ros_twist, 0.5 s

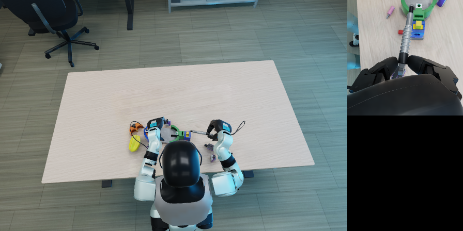R 279 -154 167, 3 49 -87, 100 -9 -2, 17, tips -11 67 125, -8 90 121, -47 42 56. L 343 77 78, -6 -41 -91, 99 -12 -1, 88, tips 18 28 125, 20 131 131, 46 40 54. Camera -112 27 1105, 47 -1 -88, -5 -100 -2

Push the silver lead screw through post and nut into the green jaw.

right_twist: {linear: {x: 0.026, y: -0.022, z: -0.118}, angular: {x: 0.00, y: 0.00, z: -0.07}}
right_gripper: {position: 0.000}
right_thumb: {thumb_x: 0.000, thumb_y: 0.000, thumb_z: 0.000}
right_index: {index_x: 0.000, index_y: 0.000, index_z: 0.000}
right_middle: {middle_x: 0.000, middle_y: 0.000, middle_z: 0.000}
left_twist: {linear: {x: -0.001, y: -0.001, z: -0.014}, angular: {x: 0.00, y: -0.01, z: 0.00}}
left_gripper: {position: 0.094}
left_thumb: {thumb_x: 0.000, thumb_y: 0.000, thumb_z: 0.000}
left_index: {index_x: 0.000, index_y: 0.000, index_z: 0.000}
left_middle: {middle_x: 0.000, middle_y: 0.000, middle_z: 0.000}
